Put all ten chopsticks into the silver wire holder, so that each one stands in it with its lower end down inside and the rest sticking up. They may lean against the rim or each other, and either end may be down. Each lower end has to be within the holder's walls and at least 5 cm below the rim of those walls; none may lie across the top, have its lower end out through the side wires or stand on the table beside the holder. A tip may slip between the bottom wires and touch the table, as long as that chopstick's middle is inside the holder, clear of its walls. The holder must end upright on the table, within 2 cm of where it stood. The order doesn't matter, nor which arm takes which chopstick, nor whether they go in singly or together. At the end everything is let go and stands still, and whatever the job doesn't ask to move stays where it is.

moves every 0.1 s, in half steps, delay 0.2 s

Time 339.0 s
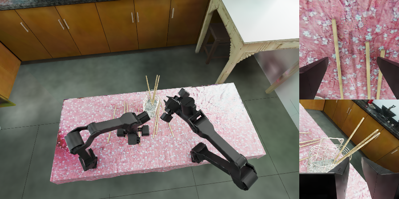C562 R518680349447539575556449565020 L473735315500600499400500496081

R498554500502476452500
R500554498504474450500
R502556498504472448500
R502558494502468450500
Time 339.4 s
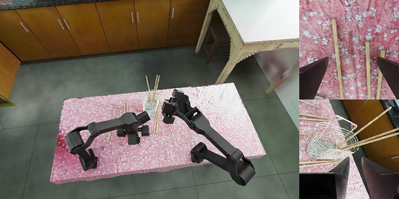C562 R518692349452556567521433571020 L473735315500600499400500496081

R504558494502464450500
R505558490500462450500
R507556487500460452500
R509556485498458452500
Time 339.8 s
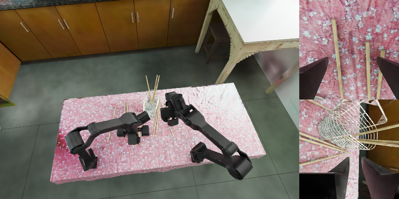C562 R519703348458571556479432571020 L473735315500600499400500496081

R511554485497456454500
R511554483495454454500
R513550481495452458500
R513548481493452460500
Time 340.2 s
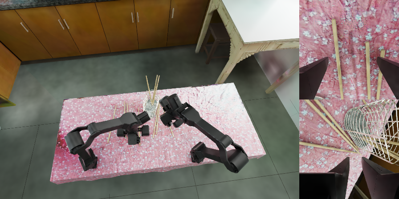C562 R522714344468585543440447560020 L473735315500600499400500496081

R514544479493452464500
R514542477491452467500
R514538479490452469500
R514536479490454471500
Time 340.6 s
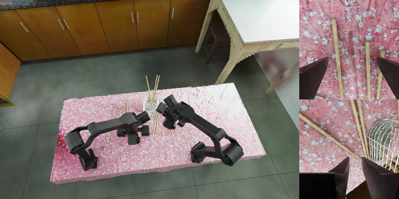C562 R525722340478593528412468536020 L473735315500600499400500496081

R514532479488456475500
R516530479488458479500
R514526479489460481500
R512524479489462483500
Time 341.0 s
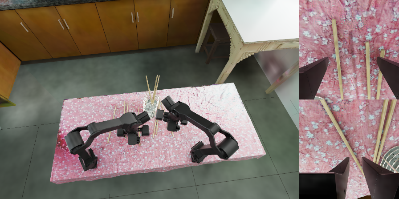C562 R528729336488598514401487509020 L473735315500600499400500496081

R513520481487466485500
R513518483489468487500
R511514485491474491500
R507512485491478493500
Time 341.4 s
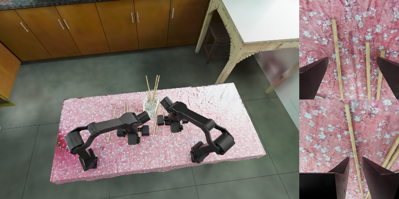C562 R531732332496600503401496485020 L473735315500600499400500496081

R507510489491482493500
R505508492494486494500
R502504496498492498500
hold
